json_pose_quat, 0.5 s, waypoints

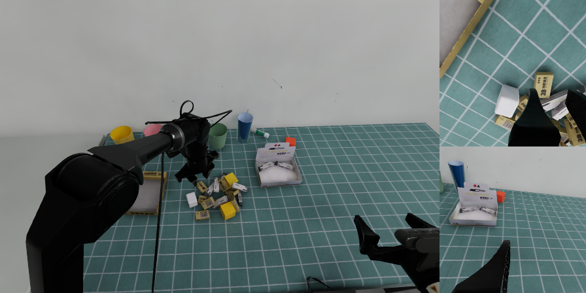R 177 -318 177, 93 -10 -35, -5 -99 15, 100. L 375 100 55, 0 -1 -100, 61 -79 1, 38. Camera 25 49 603, 66 -3 -75, -3 -100 1
{"right": {"position": [0.177, -0.318, 0.177], "rotation": [0.075, 0.821, 0.022, 0.565], "gripper": 0.100}, "left": {"position": [0.375, 0.100, 0.055], "rotation": [0.005, 0.947, 0.321, -0.001], "gripper": 0.038}}

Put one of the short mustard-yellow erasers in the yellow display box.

{"left": {"position": [0.370, 0.096, 0.016], "rotation": [-0.001, 0.947, 0.320, -0.001]}}
